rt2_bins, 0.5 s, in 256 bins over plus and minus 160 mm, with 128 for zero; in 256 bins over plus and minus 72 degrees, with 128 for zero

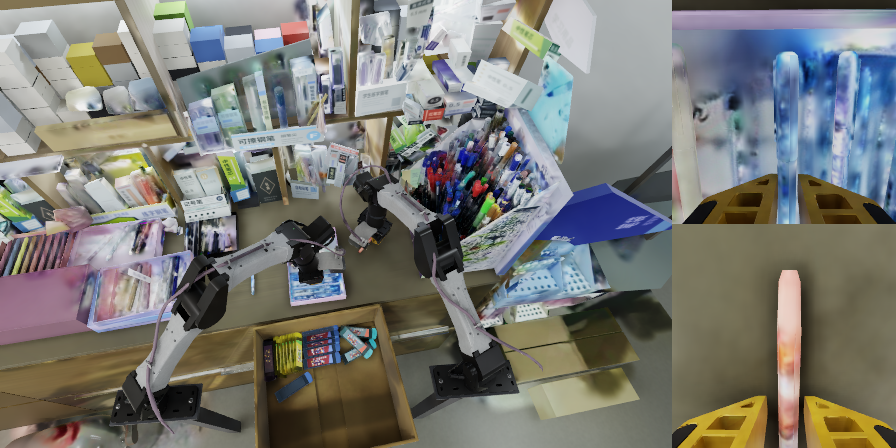R 441 -194 14, -7 5 -100, 67 74 -1, 18. L 315 -10 24, 2 -19 -98, -100 -6 0, 9. Camera -144 -43 997, 55 -3 -83, -7 -100 -1

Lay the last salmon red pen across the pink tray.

0 128 128 127 128 128 128 251 128 128 128 128 128 128 191
